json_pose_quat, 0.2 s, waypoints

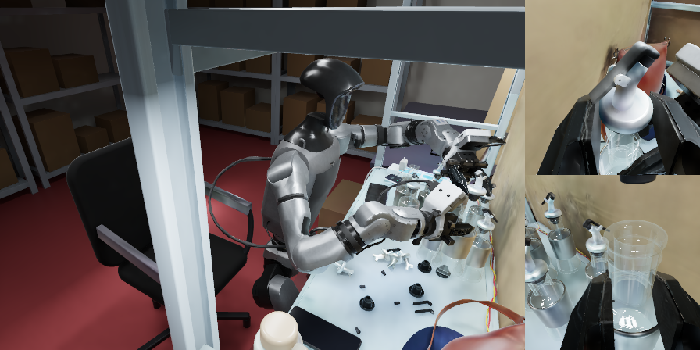R 362 -25 206, 64 74 -22, 75 -66 -2, 25. L 364 -26 287, 43 -88 -20, -90 -44 1, 34. Camera 307 -717 610, -48 75 -46, 84 54 0
{"right": {"position": [0.362, -0.025, 0.206], "rotation": [0.264, -0.712, -0.318, -0.568], "gripper": 0.025}, "left": {"position": [0.364, -0.026, 0.287], "rotation": [0.336, 0.660, -0.406, 0.536], "gripper": 0.034}}

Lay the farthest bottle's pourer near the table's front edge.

{"right": {"rotation": [0.264, -0.713, -0.318, -0.567], "gripper": 0.000}, "left": {"position": [0.331, -0.006, 0.281], "rotation": [0.324, 0.669, -0.443, 0.502], "gripper": 0.000}}
